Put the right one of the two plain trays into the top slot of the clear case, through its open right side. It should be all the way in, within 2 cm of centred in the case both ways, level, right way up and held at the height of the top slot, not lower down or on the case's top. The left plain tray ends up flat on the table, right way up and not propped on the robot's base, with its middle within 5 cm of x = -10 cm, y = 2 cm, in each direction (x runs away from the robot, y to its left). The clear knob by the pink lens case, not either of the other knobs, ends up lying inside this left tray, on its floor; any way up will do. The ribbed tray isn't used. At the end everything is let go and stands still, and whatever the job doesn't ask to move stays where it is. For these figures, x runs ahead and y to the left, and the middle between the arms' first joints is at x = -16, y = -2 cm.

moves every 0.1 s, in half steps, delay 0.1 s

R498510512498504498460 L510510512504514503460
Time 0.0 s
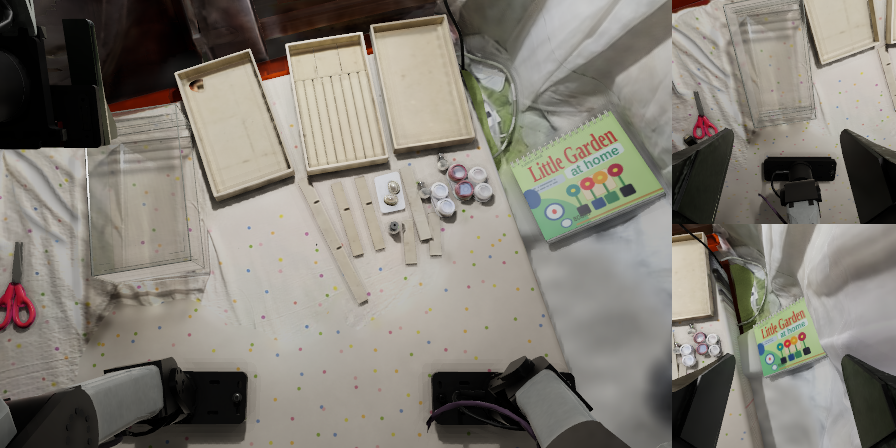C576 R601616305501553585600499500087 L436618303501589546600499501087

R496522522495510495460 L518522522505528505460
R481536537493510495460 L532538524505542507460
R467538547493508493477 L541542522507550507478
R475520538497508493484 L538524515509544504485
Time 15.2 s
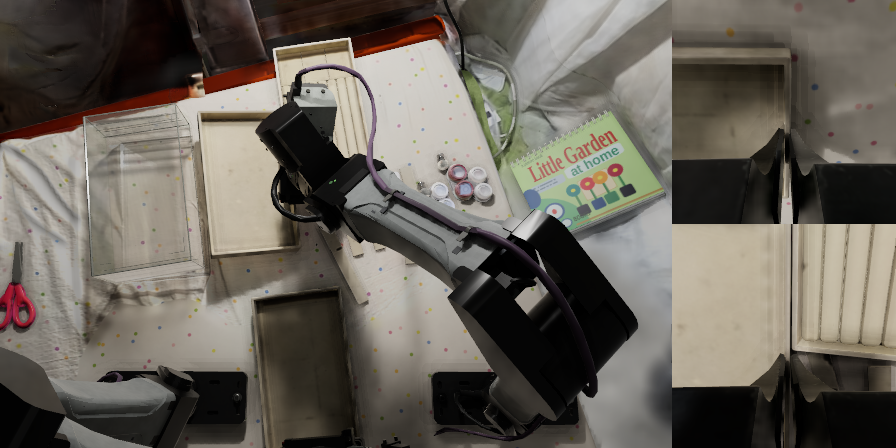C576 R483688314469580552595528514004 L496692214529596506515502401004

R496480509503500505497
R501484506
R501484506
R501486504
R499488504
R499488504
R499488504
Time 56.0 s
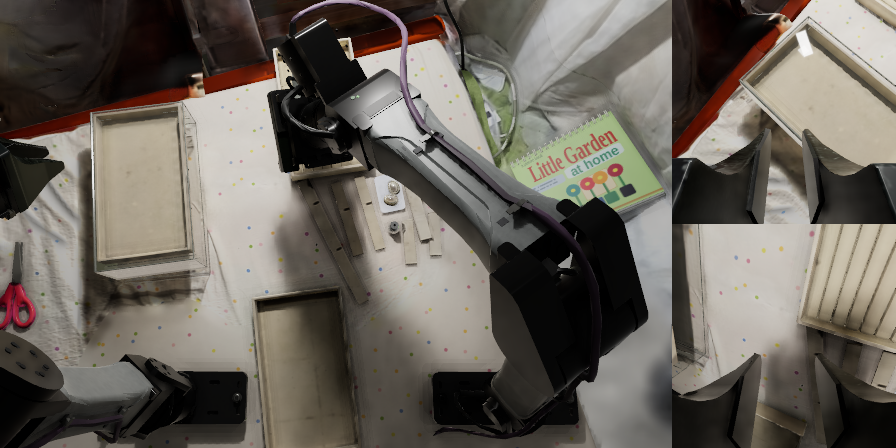C576 R488672317460588527590531531044 L412655309554547569579500439025

R614498490489468470500 L502494502
R612506490487470469500 L502494502
R613516492486470467500 L502494502
R618526491484470465500
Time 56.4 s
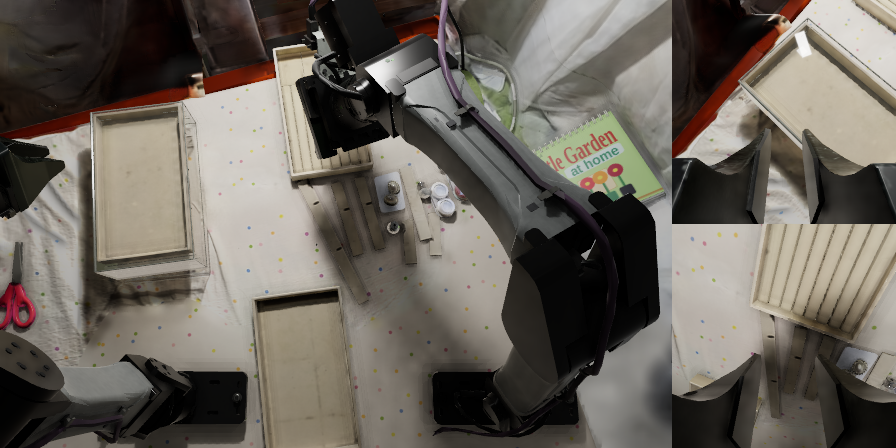C576 R501670321467591524589522541044 L413654309554547569579499439025

R616528489484472465500
R619528491484472465500
R621526494484472463500
R619526493484474465500
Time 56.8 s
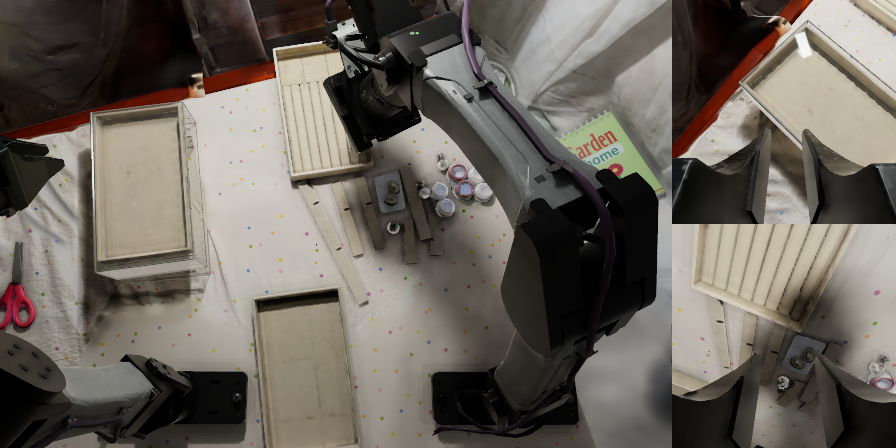C576 R513673324476595519585512551044 L413654309554547569579499439025

R612526490484478467500
R600522486483482472500
R586518485484486477500
R576514483486488479500
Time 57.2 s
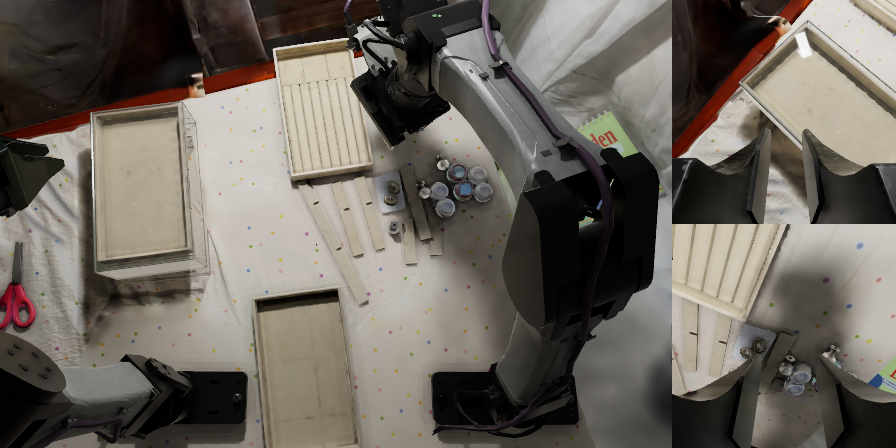C576 R525677328486598516582503557044 L413654309554547569579499439025

R567512480485490481500
R561510477485492483500
R555508476484494485500
R554508473484496487500
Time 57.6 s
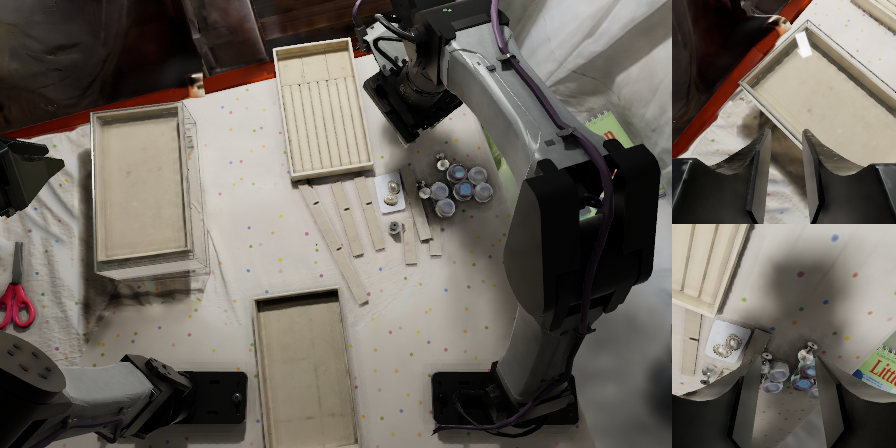C576 R530679329491598515580498560044 L413654309554547569579499439025

R554508473484496487500
R552508473484496489500
R550508472484496489500
R544506471484498489500
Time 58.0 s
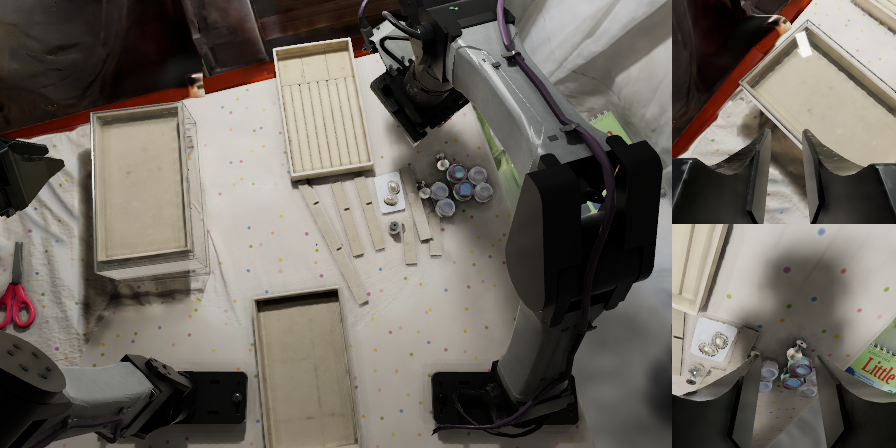C576 R533680330492599515579497561044 L413654309554547569579499439025

R538504470483498491500
R534502468483498491500
R534502468483498491500
R535502466483498491500
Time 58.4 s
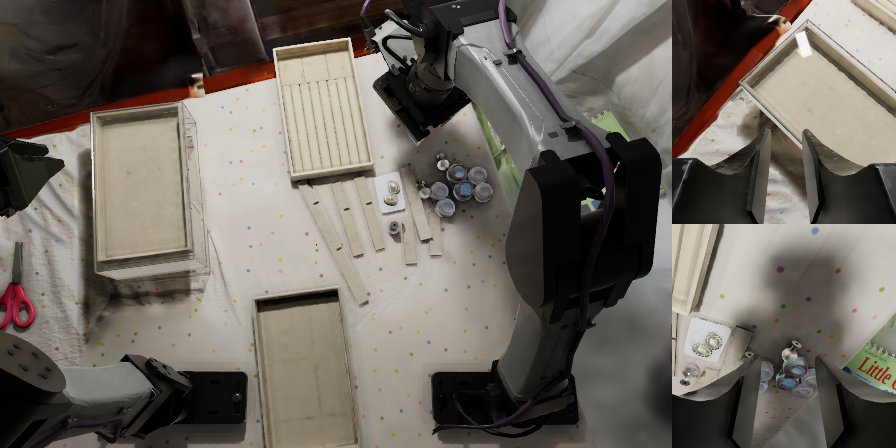C576 R534681331493599515579496562044 L413654309554547569579499439025

R535502466483498491500
R530502469485500493500
R521502473489500496500
R510502479492498497500
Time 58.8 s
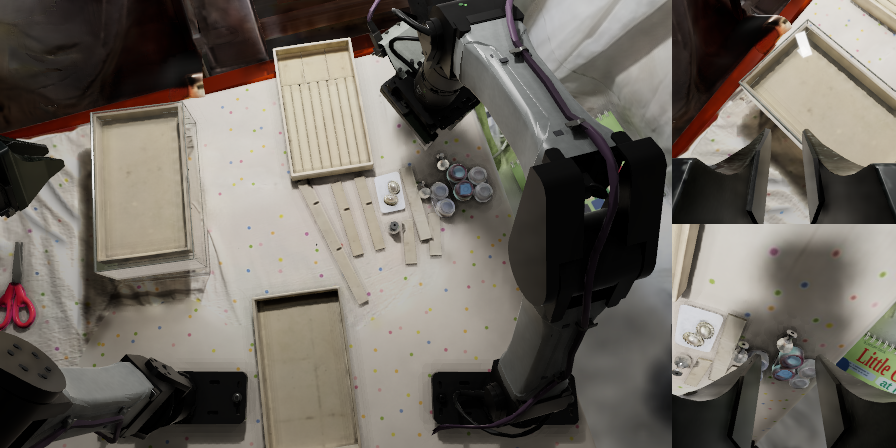C576 R537681329496599511579497562044 L413654309554547569579499439025

R503502486
R502502490
R499502494
R499502494
